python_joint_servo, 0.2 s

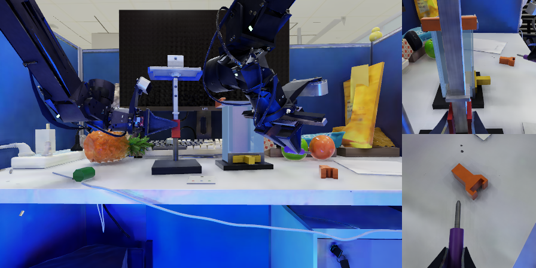R joints 34 116 85 -54 43 95, 393 -185 64, 40 -54 -74, -86 -49 -11, 11. L joints -10 140 96 29 72 16, 527 54 113, 15 -99 -7, -99 -15 0, 17. Camera -38 -13 99, 100 0 -2, 0 -100 -1
right.servo_j([0.593, 2.024, 1.484, -0.948, 0.759, 1.663])
right.gripper.move(0.011)
left.servo_j([-0.167, 2.437, 1.671, 0.503, 1.255, 0.274])
left.gripper.move(0.017)

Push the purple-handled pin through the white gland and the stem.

right.servo_j([0.621, 1.944, 1.438, -0.863, 0.730, 1.542])
right.gripper.move(0.000)
left.gripper.move(0.002)
